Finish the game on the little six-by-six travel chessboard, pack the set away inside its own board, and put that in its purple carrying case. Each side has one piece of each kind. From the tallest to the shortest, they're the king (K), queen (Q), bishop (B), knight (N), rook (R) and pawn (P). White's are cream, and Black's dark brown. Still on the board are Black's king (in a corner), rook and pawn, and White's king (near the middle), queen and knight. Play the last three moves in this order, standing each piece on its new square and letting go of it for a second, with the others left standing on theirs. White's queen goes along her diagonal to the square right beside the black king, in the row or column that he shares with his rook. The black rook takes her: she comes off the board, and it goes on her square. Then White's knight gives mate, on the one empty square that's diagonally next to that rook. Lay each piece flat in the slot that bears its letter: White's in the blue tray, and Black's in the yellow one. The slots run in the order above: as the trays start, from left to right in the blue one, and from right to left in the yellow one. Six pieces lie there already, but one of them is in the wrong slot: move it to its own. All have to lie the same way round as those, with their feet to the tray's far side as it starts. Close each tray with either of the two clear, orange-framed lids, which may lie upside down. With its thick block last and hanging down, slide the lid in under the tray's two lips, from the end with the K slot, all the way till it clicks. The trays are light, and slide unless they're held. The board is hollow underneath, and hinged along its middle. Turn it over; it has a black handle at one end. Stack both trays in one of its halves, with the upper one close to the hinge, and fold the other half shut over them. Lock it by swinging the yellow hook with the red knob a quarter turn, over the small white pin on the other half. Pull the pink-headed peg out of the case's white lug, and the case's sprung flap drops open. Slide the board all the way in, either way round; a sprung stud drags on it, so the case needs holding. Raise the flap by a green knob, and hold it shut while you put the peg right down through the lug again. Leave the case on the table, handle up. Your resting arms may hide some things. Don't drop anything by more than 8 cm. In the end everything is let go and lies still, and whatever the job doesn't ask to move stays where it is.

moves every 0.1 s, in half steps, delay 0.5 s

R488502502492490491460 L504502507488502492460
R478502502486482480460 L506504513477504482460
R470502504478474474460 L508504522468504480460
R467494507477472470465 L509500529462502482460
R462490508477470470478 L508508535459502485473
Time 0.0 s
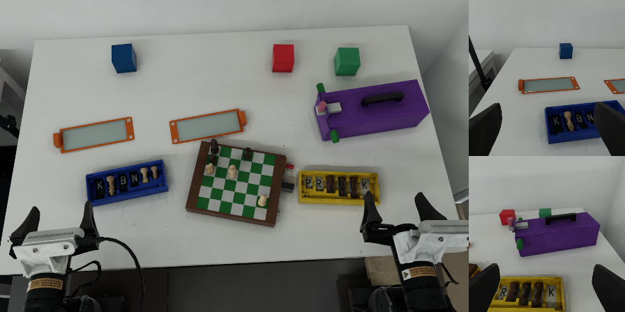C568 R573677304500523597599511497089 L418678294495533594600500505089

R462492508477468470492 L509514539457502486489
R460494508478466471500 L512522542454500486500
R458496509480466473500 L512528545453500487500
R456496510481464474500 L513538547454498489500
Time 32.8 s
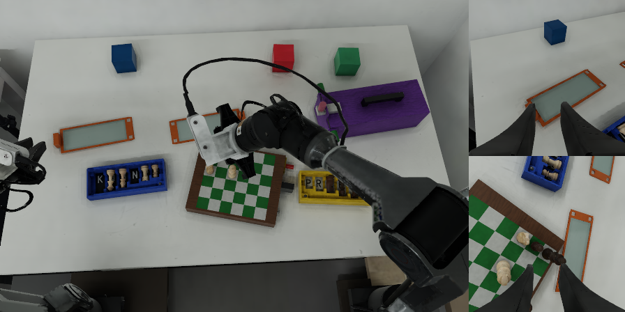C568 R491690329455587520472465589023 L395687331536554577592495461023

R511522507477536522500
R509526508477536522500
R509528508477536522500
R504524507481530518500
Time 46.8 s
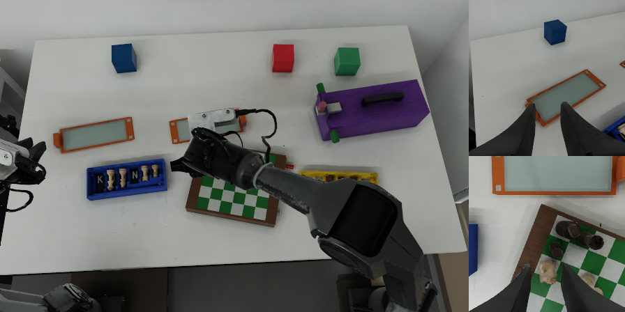C568 R486703326497596529599499513027 L395687331536554577592495461023

hold
R500500500500500500473
R500500500500500500473
R500500500500500500486
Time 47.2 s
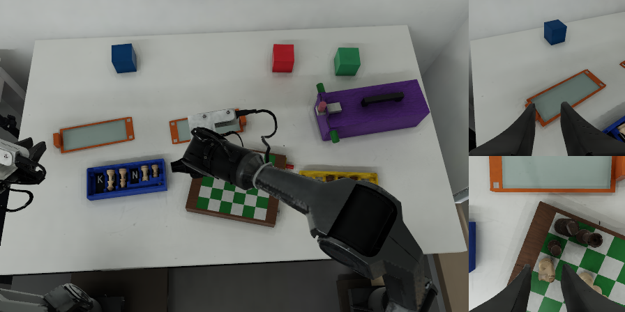C568 R486703325497596528599499513027 L395687331536554577592495461023

R500500500500500500486
R500500500500500500486
R500486500503500503490
R500474500
R510460502504506505490
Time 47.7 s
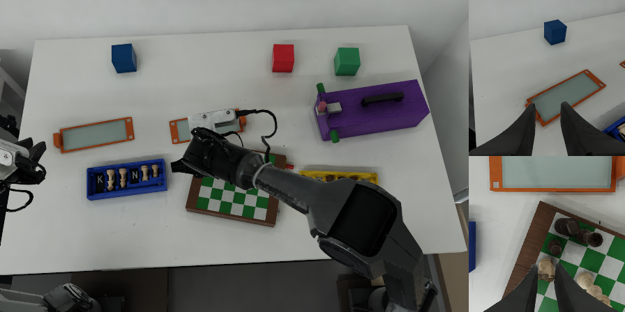C568 R486703325497596528599499513015 L395687331536554577592495461023

R517450504504512505490
R532456510502524506490
R544470515501534504490
R537484516503528503490
R543494517501528502490
R543498517502526499490
R544498518502526499490
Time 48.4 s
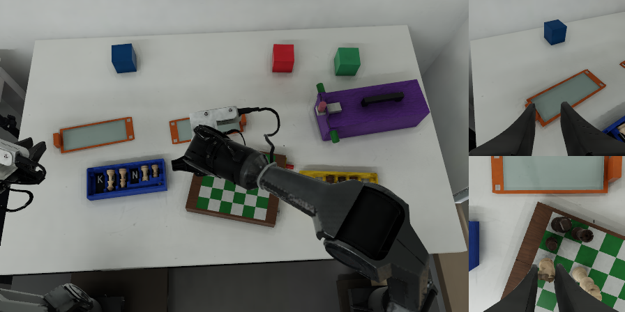C568 R487699325497596528599500511015 L395687331536554577592495461023

R537498516502520499490
R531502513502516499490
R525506511502512499490
R525510511503512500490
